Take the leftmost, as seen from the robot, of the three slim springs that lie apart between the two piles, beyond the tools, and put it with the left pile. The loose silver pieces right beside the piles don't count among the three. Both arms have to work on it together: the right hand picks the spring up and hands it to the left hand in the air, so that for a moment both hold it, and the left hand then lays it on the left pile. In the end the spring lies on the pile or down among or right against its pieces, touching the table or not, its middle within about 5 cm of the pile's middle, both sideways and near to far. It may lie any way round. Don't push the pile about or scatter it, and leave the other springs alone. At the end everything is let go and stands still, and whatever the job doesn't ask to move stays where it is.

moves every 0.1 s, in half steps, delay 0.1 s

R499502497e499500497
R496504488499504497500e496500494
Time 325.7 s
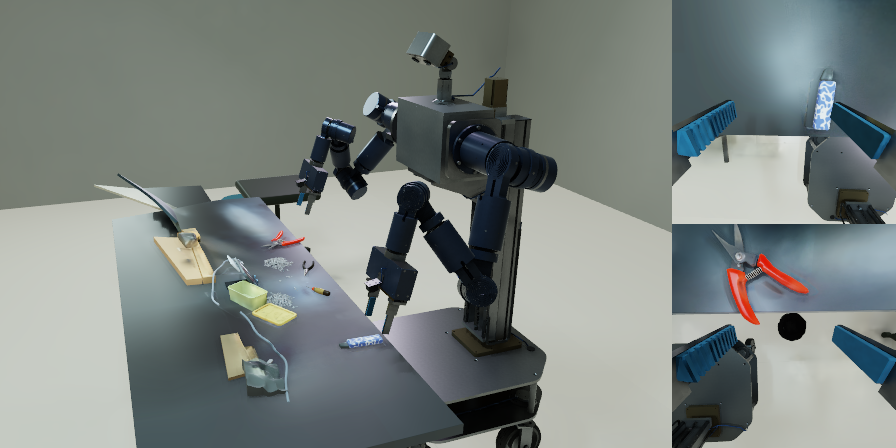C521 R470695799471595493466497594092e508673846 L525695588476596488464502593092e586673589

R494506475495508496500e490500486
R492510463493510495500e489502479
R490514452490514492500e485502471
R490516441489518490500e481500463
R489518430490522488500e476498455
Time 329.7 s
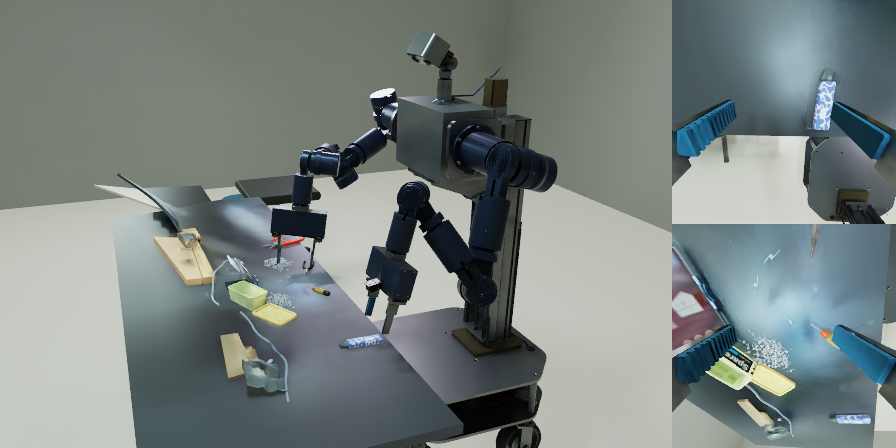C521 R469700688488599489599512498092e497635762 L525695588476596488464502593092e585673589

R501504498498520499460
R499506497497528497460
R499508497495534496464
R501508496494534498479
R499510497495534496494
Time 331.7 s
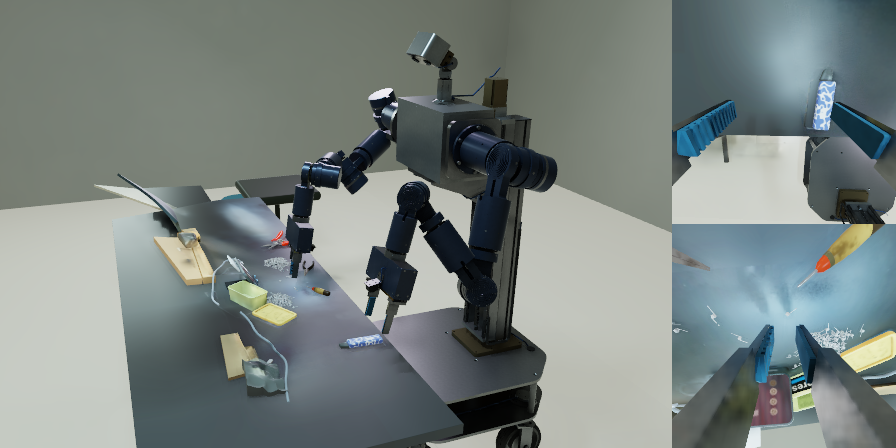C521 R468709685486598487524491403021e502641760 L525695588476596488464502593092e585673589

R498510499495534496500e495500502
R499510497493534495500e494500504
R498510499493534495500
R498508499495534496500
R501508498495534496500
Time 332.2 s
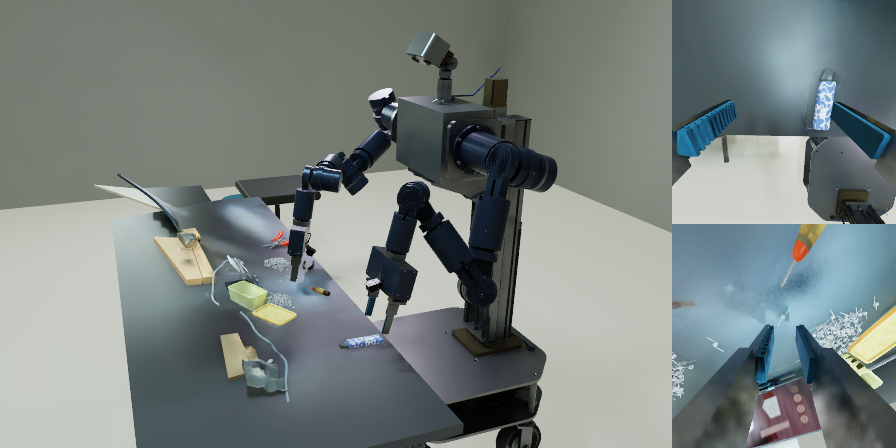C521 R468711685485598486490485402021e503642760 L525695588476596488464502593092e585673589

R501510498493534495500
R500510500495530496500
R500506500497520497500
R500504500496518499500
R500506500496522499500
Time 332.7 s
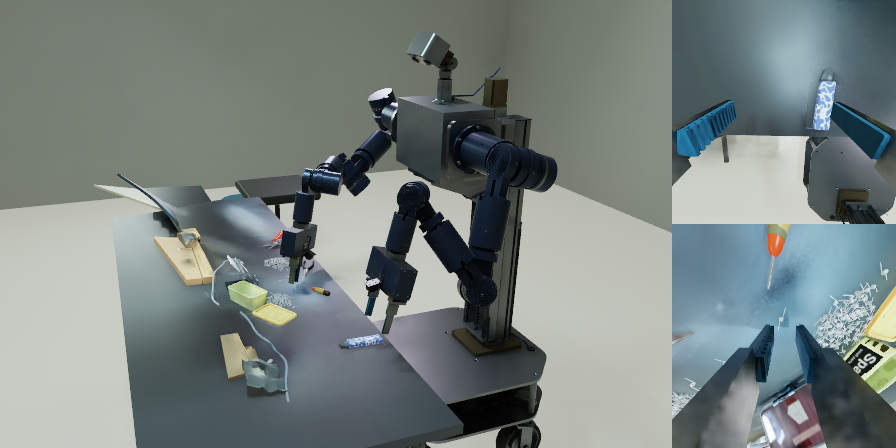C521 R468713684485598486463481409021e504643760 L525695588476596488464502593092e585673589

R500508500497522497500e492496504
R500504500497512497500e490494505
R497502501498508499500
R499504502498510499500
R500506500499510497500
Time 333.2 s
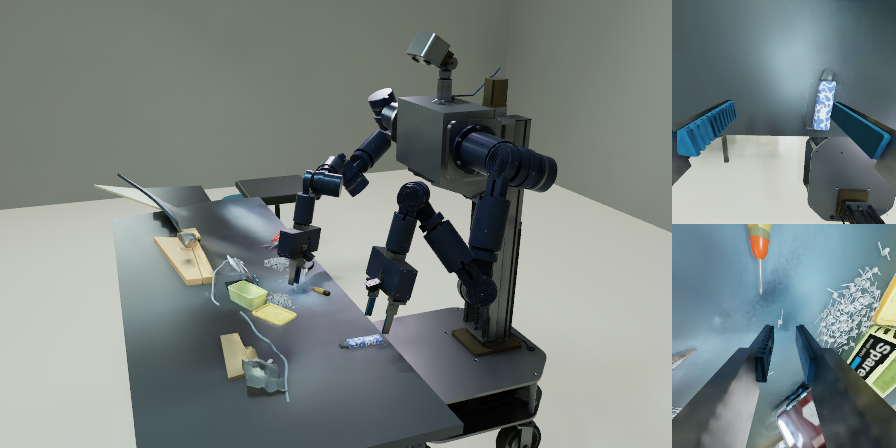C521 R469714684485598485450479416021e503643761 L525695588476596488464502593092e585673589

R500504500498508499500
R502504501
R499506502
R498506499e494490498
R500504500e494490498
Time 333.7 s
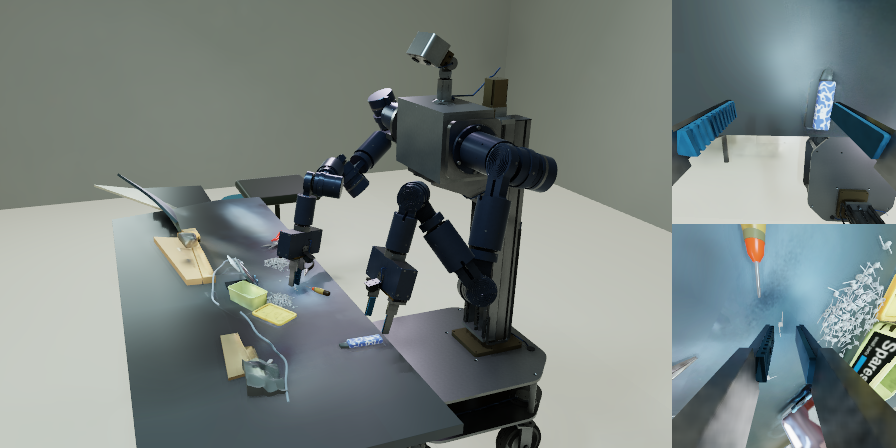C521 R469716684485598485446479418021e503644761 L525695588476596488464502593092e585673589

R497504501
R500506500
R500504500
hold
hold
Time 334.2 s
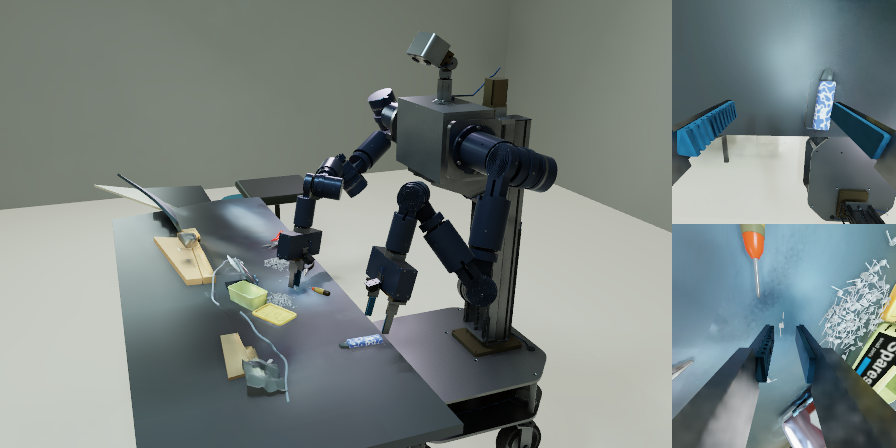C521 R469717684485598485446479419021e503644762 L525695588476596488464502593092e585673589

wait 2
R499502502
R501504503
R501504503
R499504502
R499504502
hold
R500502500501500498489
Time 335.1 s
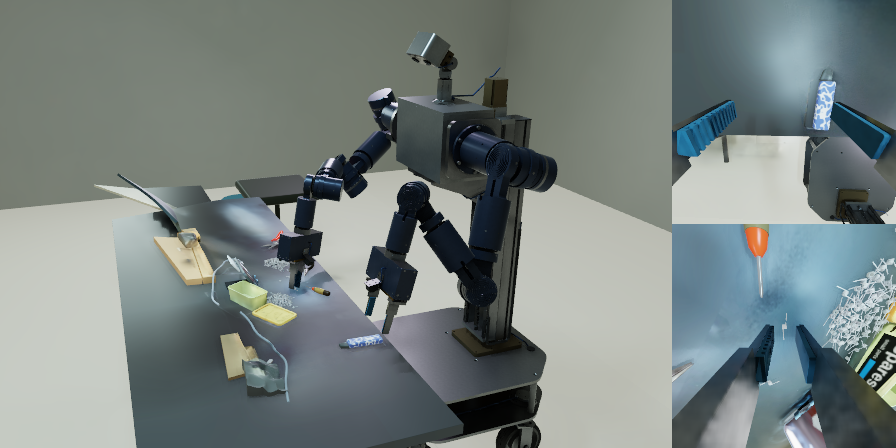C521 R469718685485598485446479418021e503644762 L525695588476596488464502593092e585673589

R500502500500500500489
R500502500500500500486
R499504502502500501488
hold
Re492494504
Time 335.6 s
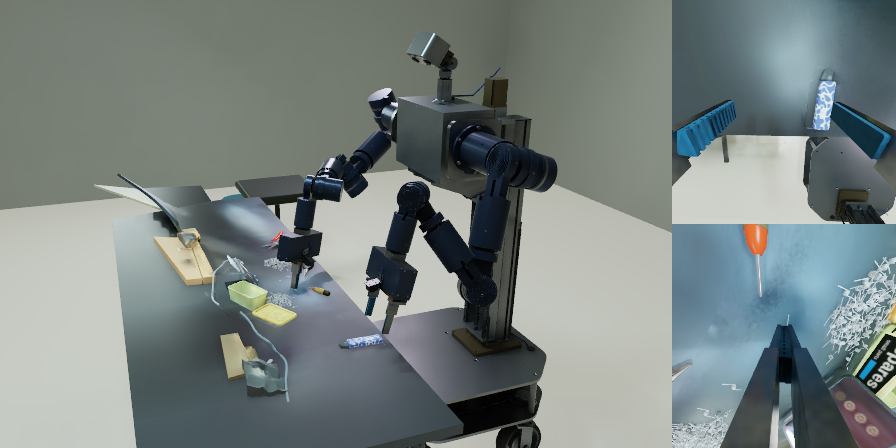C521 R469718685484598486446479418000e503644762 L525695588476596488464502593092e585673589

R500492500e488492504
R500484500
R502478501492500497500
R502474501486500493500
R501476504486500493500
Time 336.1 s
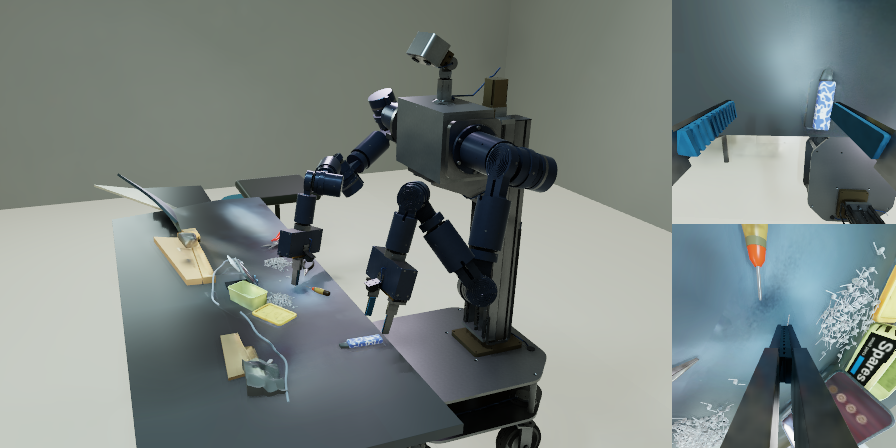C521 R469714684486597481446477419000e499644765 L525695588476596488464502593092e585673589

R505474504483498494500
R506474507480498491500
R505478508480500491500
R507478509480500491500
R509478510478498490500
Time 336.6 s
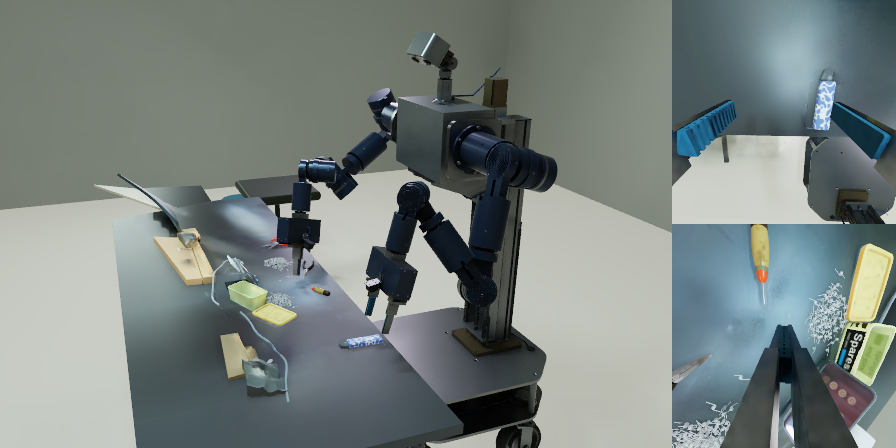C521 R471707686494593464445467423000e493652778 L525695588476596488464502593092e585673589

R509478510480498491500e506542541
R511480510480500491500e512540536
R514480509478500490500
R511480510481498489500
R510476508481498489500
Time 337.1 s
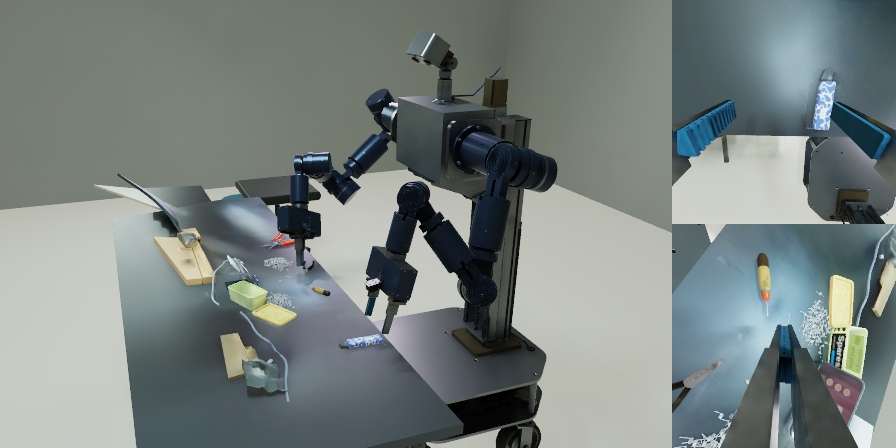C521 R474700688503584447442458430000e494661789 L525695588476596488464502593092e585673589

R511474506478498490500
R511476506480498491500
R505480504483500489500
R501480503484498492500
R502490501491498497500
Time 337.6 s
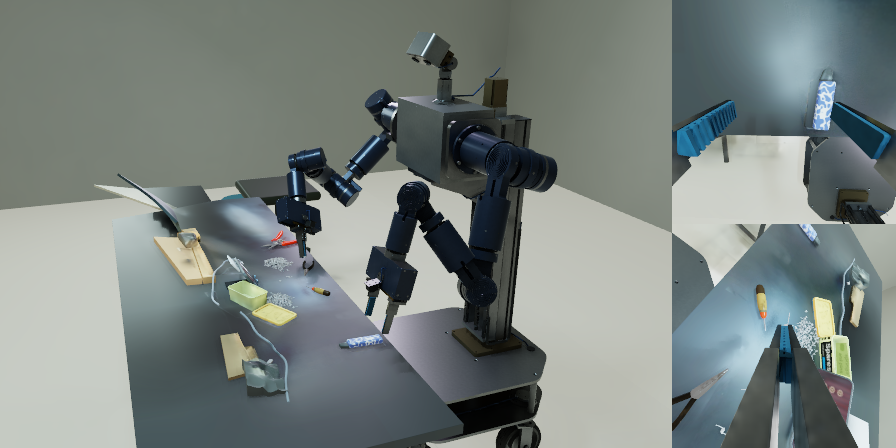C521 R476694689512572432439451438000e495667798 L525695588476596488464502593092e585673589

hold
hold
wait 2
L497502503500502500500e501502503
L484508513501508503500e502504505
L468514529502516507500e505510510
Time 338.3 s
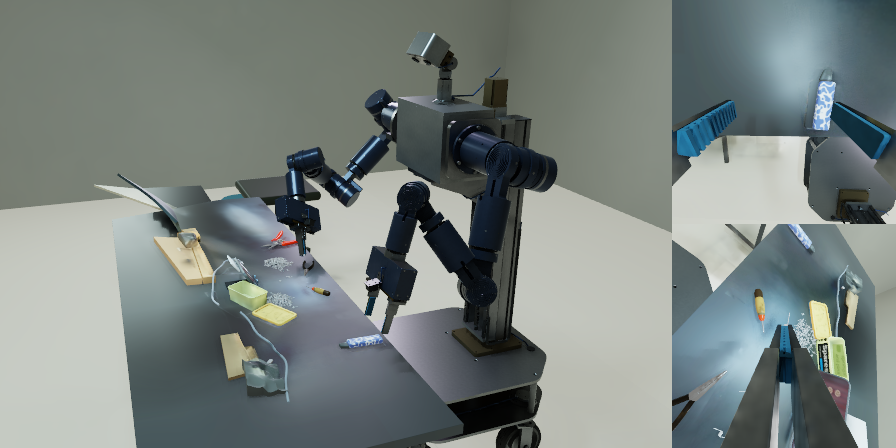C521 R476693690513570430439450439000e496668799 L524695588475596489466502594092e586674590

L457522542502524511500e509514516
L446526555501532515500e511518521
L439528569500536517500e512520526
L431528583501540520500e512522530
L430526593500544523500e515522533
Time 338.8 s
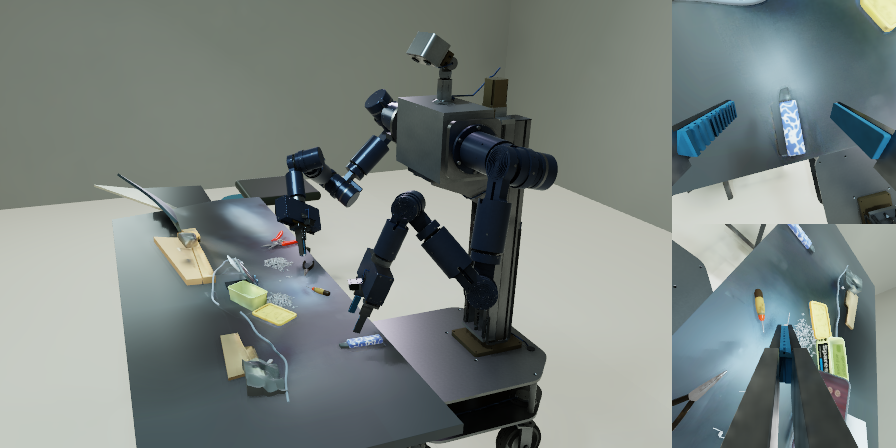C521 R476693690513570430439450439000e496668799 L510701603461592499494498600092e588678595

L430522604499546527500e519524537
L433516612497548531500e522524540
L437508620496548535500e523524541
L444500624497546537500e523522541
L453490628496544539500e525520541
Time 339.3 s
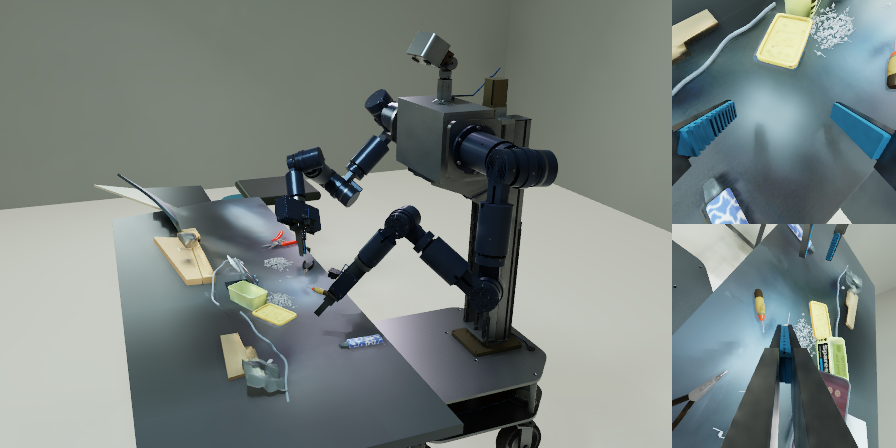C521 R476693690513570430439450439000e496668799 L491705633439577520539507592092e593684605

L462482627494540540500e523518542
L471474621494536540500e523516541
L480466614496532539500e522514538
L487462604497528537500e521512535
L493460593496524535500e518510532
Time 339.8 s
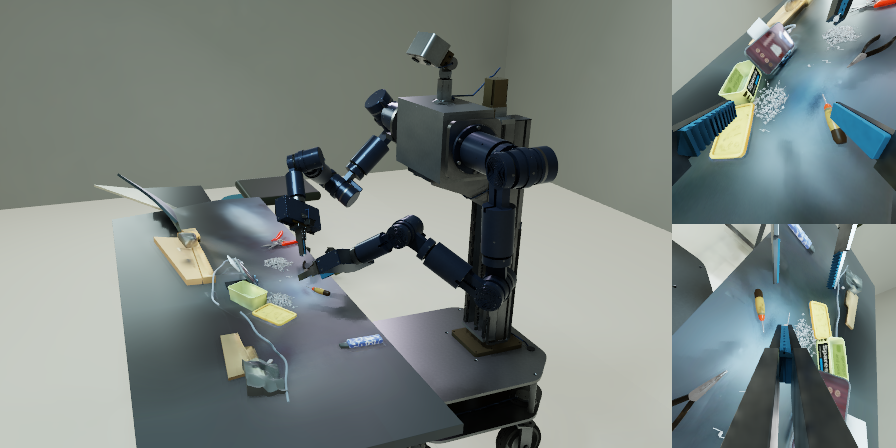C521 R476693690513570430439450439000e496668799 L482698666425552541562532572092e599689615

L499462578495518530500e516508527
L501468562497514525500e515506523
L503476544499510519500e511504517
L504484525500504511500e507502509
L501494509e501500503
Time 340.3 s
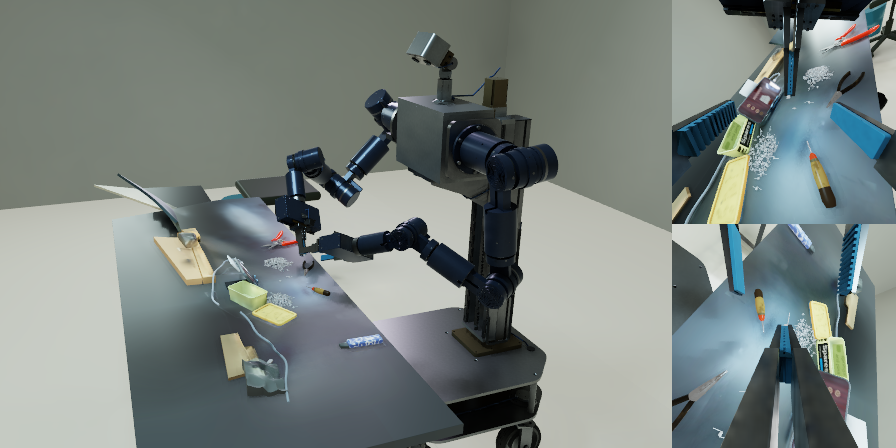C521 R476693690513570430439450439000e496668799 L482690683421535551561549562092e603690622

hold
hold
hold
hold
L497502501500500500460
L492504504500500500460
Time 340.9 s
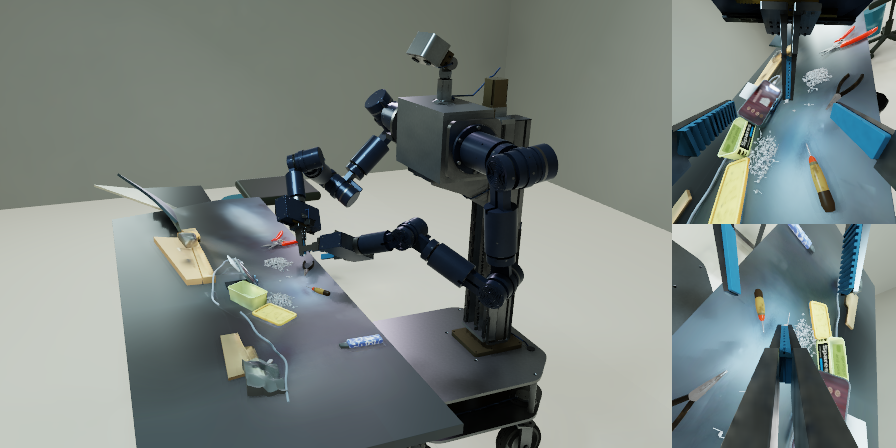C521 R476693690513570430439450439000e496668799 L482689684421534551561550562092e603690622

L490504503500500500466
L493502502500500500484
L495502502500500500495
L495502502
L495502502
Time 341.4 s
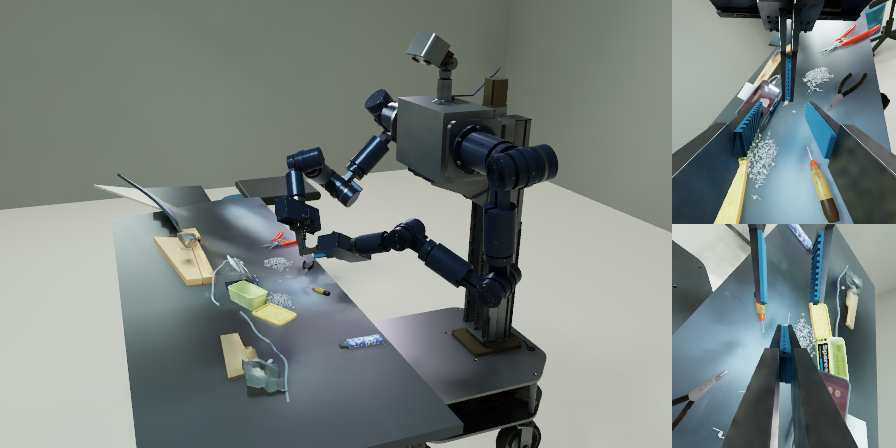C521 R476693690513570430439450439000e496668799 L480690685421534551561550561041e602690623

L495500502500500500477e501502515
L496500501500500500477e500502517
L495502502500500500494
L497504503
L497502501
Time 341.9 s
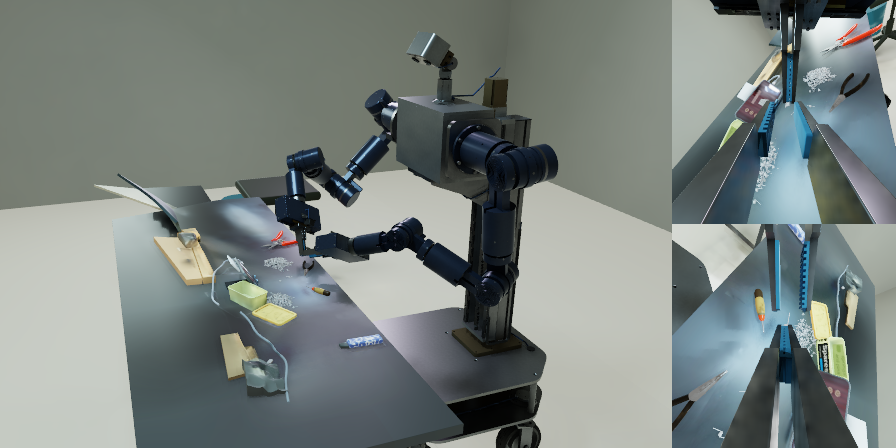C521 R476693690513570430439450439000e496668799 L479691686421534551561550561019e601690625

L496500501
L495502502
L497502503
L497500501
L496500501
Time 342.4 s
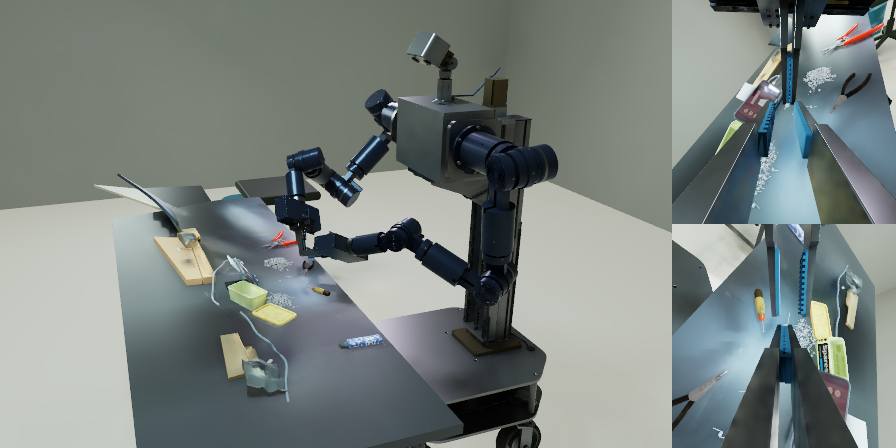C521 R476693690513570430439450439000e496668799 L478691686421534551561550561019e601690625

L495502502
Le502500513
L500500500500500500481e502500511
L500500500500500500481
hold
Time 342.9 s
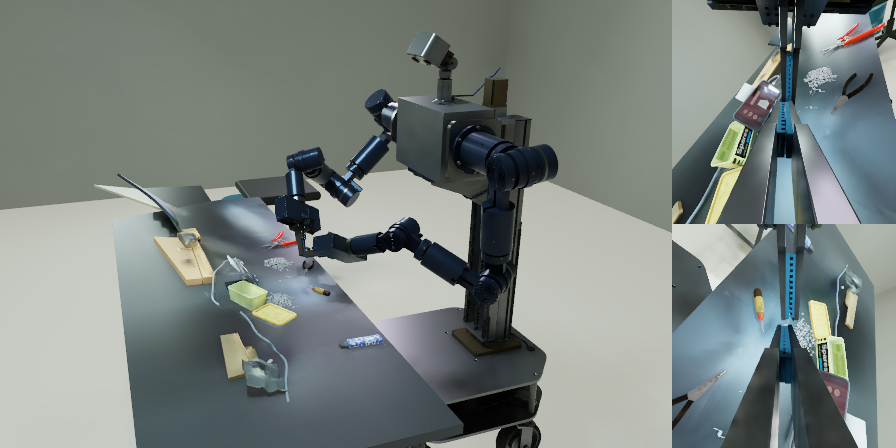C521 R476693690512570430439450439000e496668799 L477691687421534551561550561001e600690627

hold
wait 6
R500498500500500500522
R500498500500500500522
R499500502500500500509
hold
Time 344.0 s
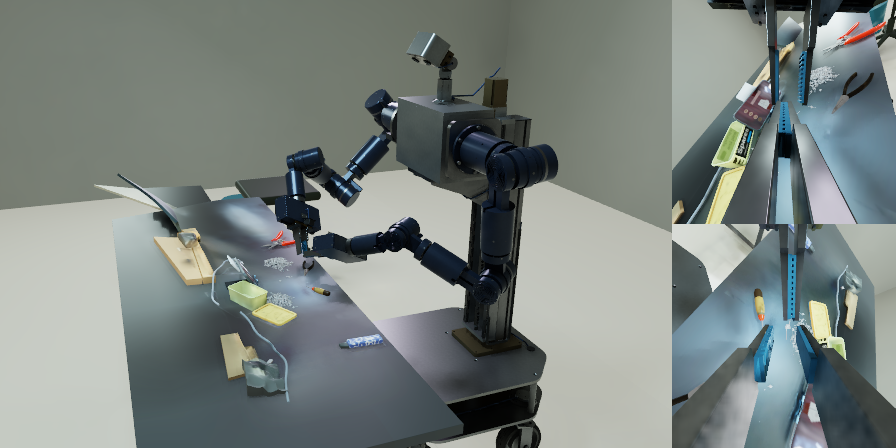C521 R476693690512570430439450439022e496667799 L477691687421534551561550561000e600690627

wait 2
R497492508
R496484518
R494482521
R495490513
R495490513
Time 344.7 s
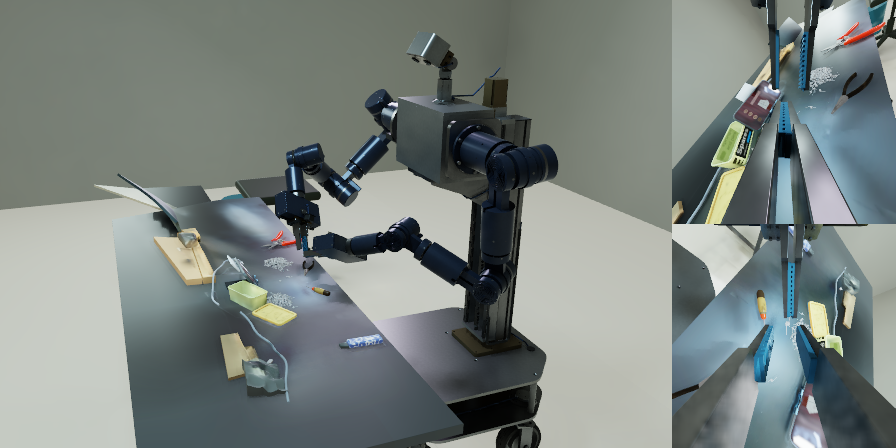C521 R475690692513570430439450439022e495667801 L477691687421534551561550561000e600690627

R496484518
R493482519
R492482521
R494482521
R497488514
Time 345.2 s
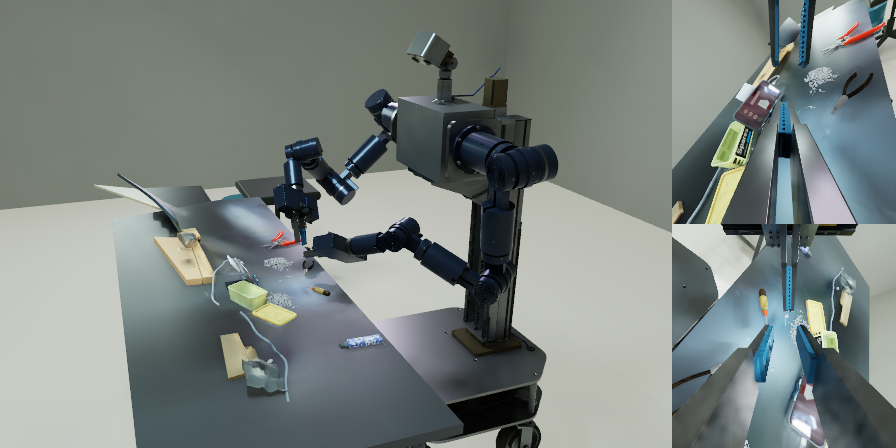C521 R474686697513570430439450439022e493666803 L477691687421534551561550561000e600690627

R498496506
hold
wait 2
L493512495505498493500e490498492
L477538477511494476500e465492474
L457562450517486459500e437480458
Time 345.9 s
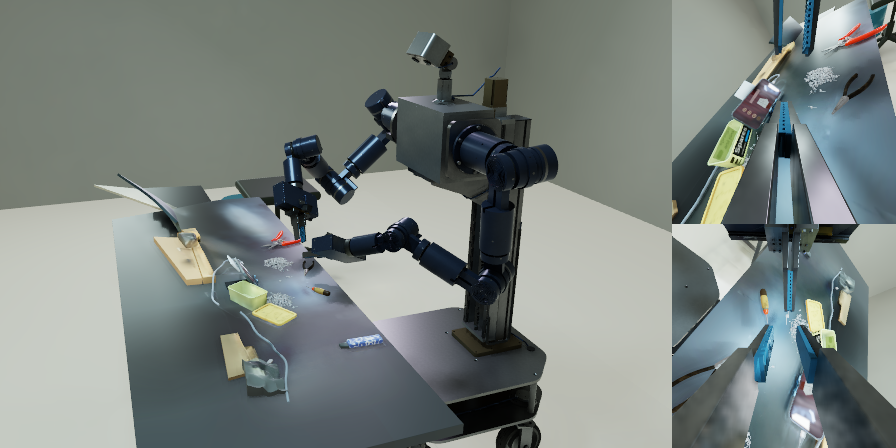C521 R474685699513570430439450439022e493666804 L476694686422537551563545564000e598689625

L444566426525478449500e422470446
L442554413527474450500e422464446
L450534420521474459500e434464454
L469514446513482475500e457474472
L489502479505494491500e483490487
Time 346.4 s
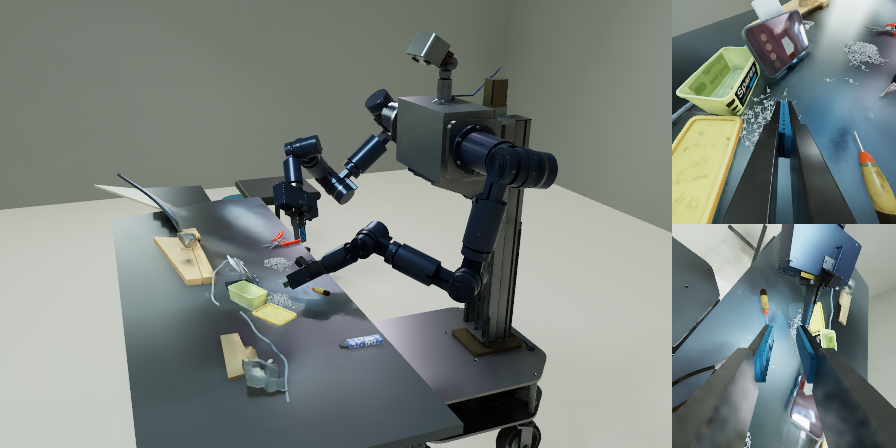C521 R474685699513570430439450439022e493666804 L463708667432557546558503582000e581682614

hold
hold
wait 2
L500508500
L500516500
L500516500
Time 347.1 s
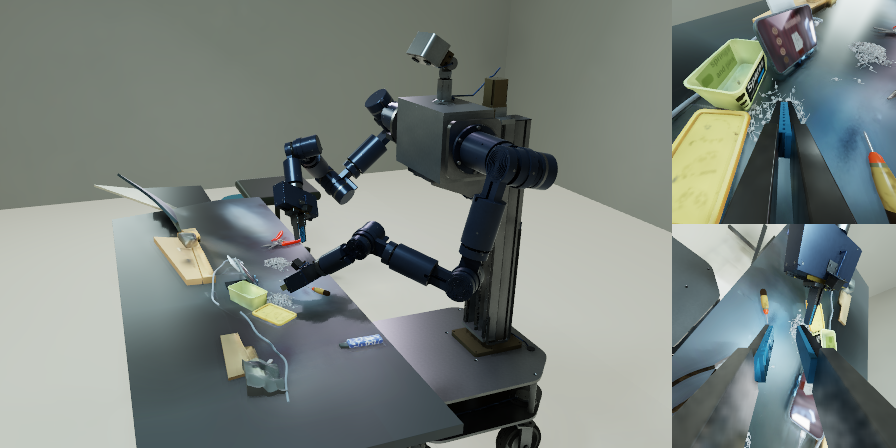C521 R474685699513570430439450439022e493666804 L462709665433558546556500583000e579681612

L500516500
L500512500
L499506502
L499502502500500500518
L500500500500500500518
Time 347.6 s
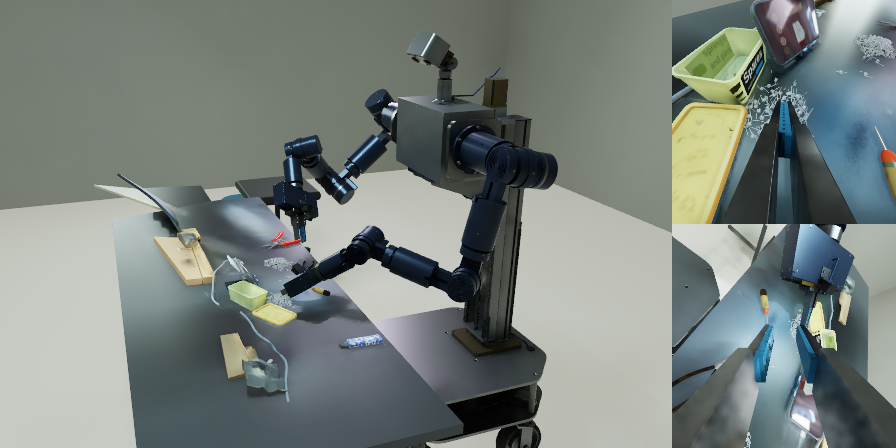C521 R474685699513570430439450439022e493666804 L462712665433558546556500583006e580681612

L500500500500500500506
hold
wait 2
L505490498
L508478495
L509476493
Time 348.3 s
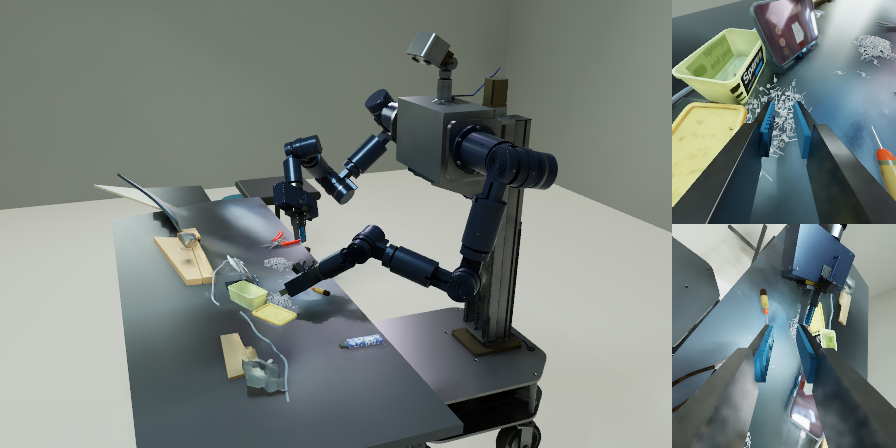C521 R474685699513570430439450439022e493666804 L463711665433558546556500583018e580682612

L509476493
L509476493
L511476493
L511476493
L509476493
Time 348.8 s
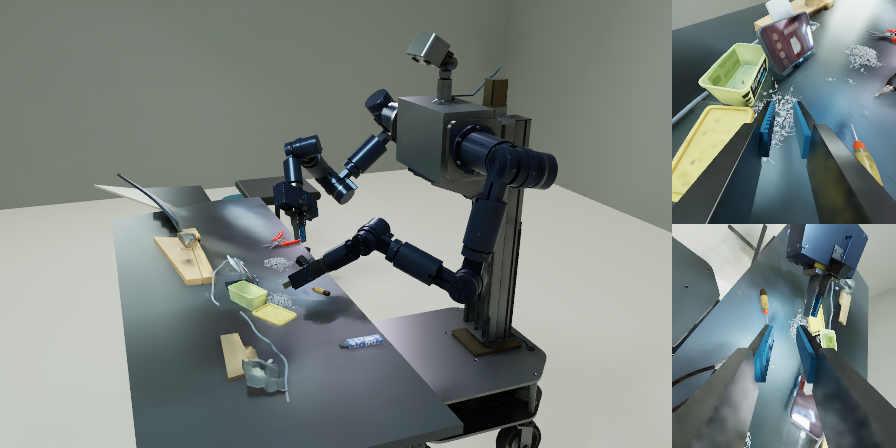C521 R474685699513570430439450439022e493666804 L465705663433559546556500583018e581681610

L509476493
L511476493
L512478491
L512478491
L506488496
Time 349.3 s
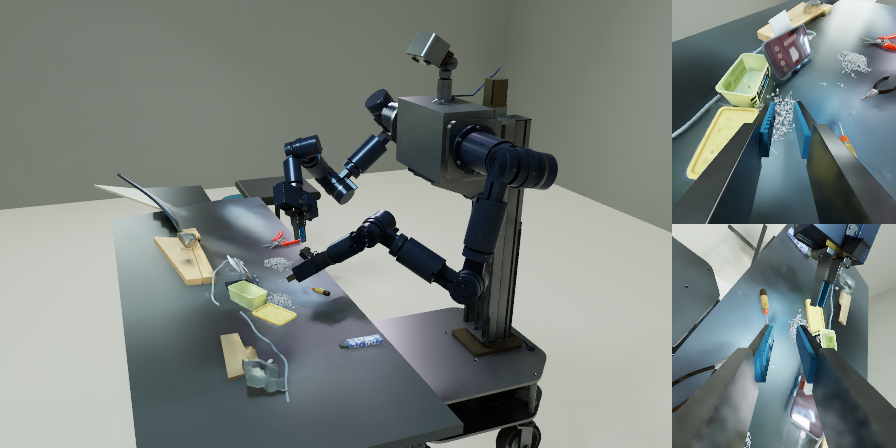C521 R474685699513570430439450439022e493666804 L469698661433559546556500583018e581681608

hold
hold
hold
hold
hold
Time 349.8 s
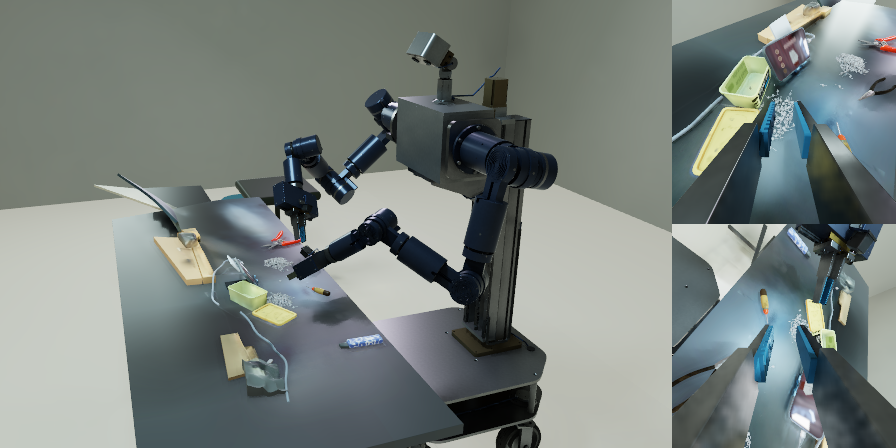C521 R474685699513570430439450439022e493666804 L469697661433558546556500583018e582681607

hold
hold
hold
hold
hold
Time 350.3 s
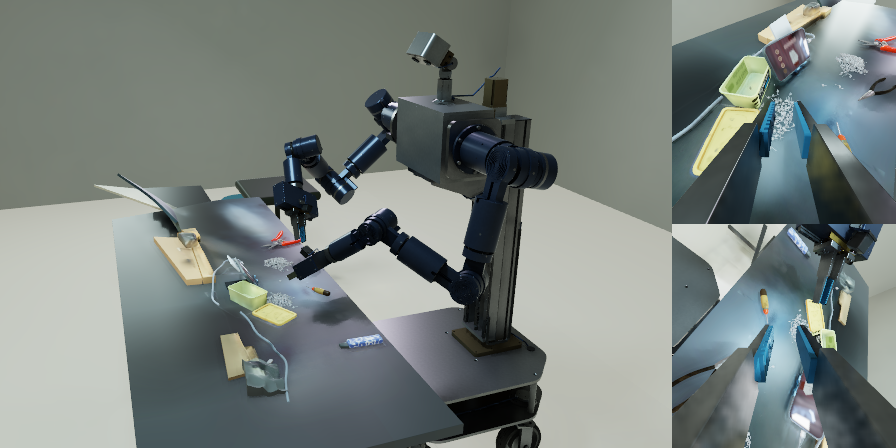C521 R474685699513570430439450439022e493666804 L469697661433558546556500583018e582681607

hold
hold
hold
hold
hold
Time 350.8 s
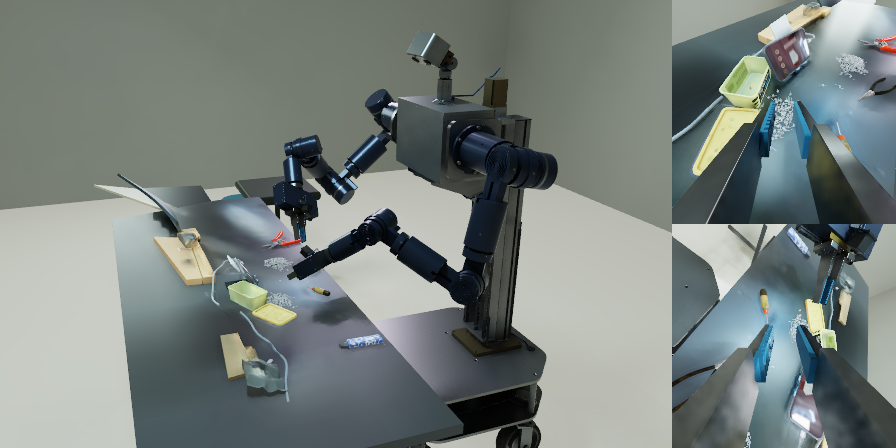C521 R474685699513570430439450439022e493666804 L469697661433558546556500583018e581681607

done
